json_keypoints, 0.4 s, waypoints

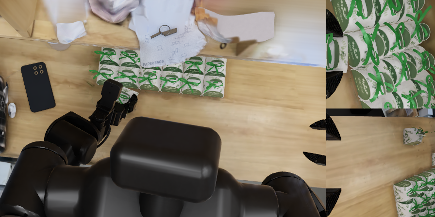R 201 -422 180, 14 63 -77, 98 -21 1, 77. L 309 161 69, 61 -18 -77, -29 -96 0, 55. Camera 44 1 1267, 19 2 -98, 10 -99 0
{"right": {"points": [185.1, -497.0, 271.8, 154.1, -411.9, 179.4, 248.8, -431.8, 180.0]}, "left": {"points": [235.6, 182.9, 161.3, 298.6, 125.3, 69.1, 320.1, 196.7, 69.4]}}

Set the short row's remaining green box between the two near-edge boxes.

{"right": {"points": [184.9, -496.9, 271.9, 154.0, -411.8, 179.5, 248.7, -431.8, 180.1]}, "left": {"points": [232.7, 183.0, 171.8, 296.9, 129.5, 79.5, 316.0, 192.8, 79.8]}}
